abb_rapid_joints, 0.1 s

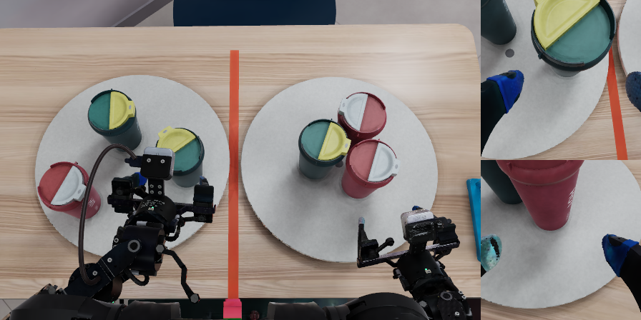R joints -44 41 8 94 33 13 8, 219 -267 116, 84 19 -50, 21 -98 -1, 90. L joints 3 -36 39 123 -22 44 49, 266 103 165, 71 -8 -70, -9 -100 3, 90. Camera 16 -22 964, 34 2 -94, 2 -100 -1
T_ROB_R: MoveAbsJ [-43.9,40.6,8.3,93.9,33.0,12.7,8.4], vmax, fine, tool0;
T_ROB_R: g_MoveTo 89.9;
T_ROB_L: MoveAbsJ [2.8,-35.7,39.2,123.2,-21.6,44.5,48.9], vmax, fine, tool0;
T_ROB_L: g_MoveTo 89.7;

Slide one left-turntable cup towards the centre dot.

T_ROB_R: g_MoveTo 90.6;
T_ROB_L: MoveAbsJ [8.1,-28.6,38.0,119.0,-16.3,44.0,44.1], vmax, fine, tool0;
T_ROB_L: g_MoveTo 90.2;
